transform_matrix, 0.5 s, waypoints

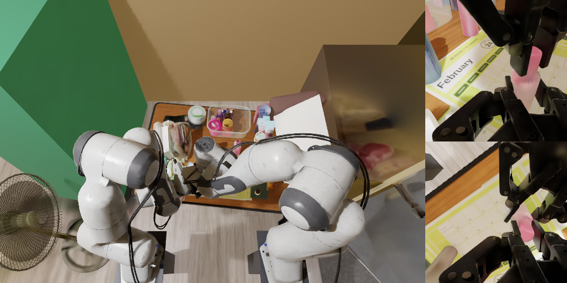R 302 18 91, 0 -2 -100, 64 77 -1, 21. L 303 18 45, 37 -83 -41, -91 -41 0, 31. Camera -92 5 1207, 47 -1 -88, -1 -100 1
right matrix: -0.766 0.643 -0.003 0.302 0.643 0.766 -0.016 0.018 -0.007 -0.014 -1.000 0.091; gripper: 0.021
left matrix: 0.167 -0.914 0.370 0.303 -0.376 -0.406 -0.833 0.018 0.911 0.000 -0.412 0.045; gripper: 0.031

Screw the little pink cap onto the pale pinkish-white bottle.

right matrix: -0.704 0.710 -0.008 0.304 0.710 0.704 -0.005 0.019 0.002 -0.009 -1.000 0.088; gripper: 0.001
left matrix: 0.169 -0.914 0.369 0.304 -0.383 -0.406 -0.830 0.020 0.908 -0.001 -0.419 0.044; gripper: 0.000
